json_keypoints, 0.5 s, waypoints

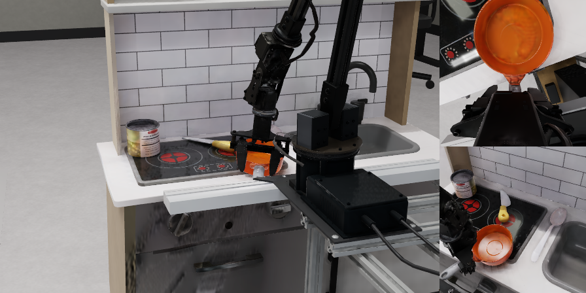R 131 57 37, 4 8 -100, -39 -92 -9, 40. Camera -727 374 414, 90 -26 -35, -28 -96 0
{"arm": {"points": [126.0, 46.8, 156.9, 143.0, 84.4, 40.2, 119.4, 29.2, 34.6]}}

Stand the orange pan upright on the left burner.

{"arm": {"points": [125.6, 47.2, 148.9, 132.4, 65.5, 30.0, 124.6, 47.1, 28.5]}}
